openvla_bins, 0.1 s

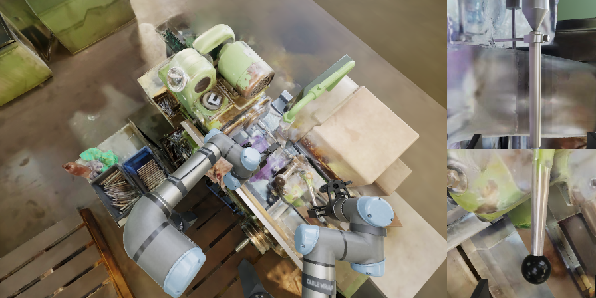R 394 242 818, 0 27 96, 97 -22 6, 88. L 245 -2 980, 69 -42 58, 35 -51 -79, 87. Camera 1338, 0 -26 -97

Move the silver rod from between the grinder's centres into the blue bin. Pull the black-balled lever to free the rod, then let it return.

128 128 130 128 128 128 137 130 127 129 129 129 128 139
